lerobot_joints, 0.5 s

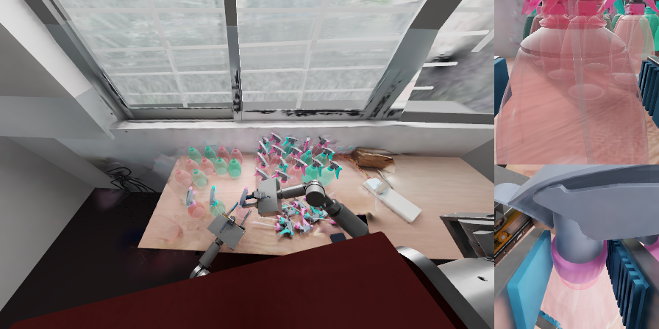R joints 110 -84 54 97 50 -63 141, 316 -54 155, 22 80 -56, 97 -26 0, 30. L joints -66 -106 127 -63 24 -33 8, 312 -40 95, 70 -71 0, -71 -70 0, 68. Torso joints 194. Base. Head -11 51. Camera 60 -15 754, 61 -12 -78, -20 -98 0
{"right_j1.pos": 110.1, "right_j2.pos": -84.3, "right_j3.pos": 54.1, "right_j4.pos": 96.7, "right_j5.pos": 50.2, "right_j6.pos": -63.2, "right_j7.pos": 141.4, "right_grip.pos": 40, "left_j1.pos": -65.8, "left_j2.pos": -106.4, "left_j3.pos": 127.1, "left_j4.pos": -63.2, "left_j5.pos": 23.6, "left_j6.pos": -33.4, "left_j7.pos": 7.7, "left_grip.pos": 92, "t1.pos": 193.8, "forward.pos": 0.0, "left.pos": 0.0, "turn_left.pos": 0.0, "pan.pos": -11.4, "tilt.pos": 51.5}

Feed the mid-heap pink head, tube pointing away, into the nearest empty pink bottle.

{"right_j1.pos": 109.6, "right_j2.pos": -84.3, "right_j3.pos": 54.1, "right_j4.pos": 95.5, "right_j5.pos": 50.7, "right_j6.pos": -62.2, "right_j7.pos": 140.1, "right_grip.pos": 31, "left_j1.pos": -65.8, "left_j2.pos": -106.4, "left_j3.pos": 127.1, "left_j4.pos": -63.2, "left_j5.pos": 23.6, "left_j6.pos": -33.4, "left_j7.pos": 7.7, "left_grip.pos": 82, "t1.pos": 193.8, "forward.pos": 0.0, "left.pos": 0.0, "turn_left.pos": 0.0, "pan.pos": -11.5, "tilt.pos": 51.5}
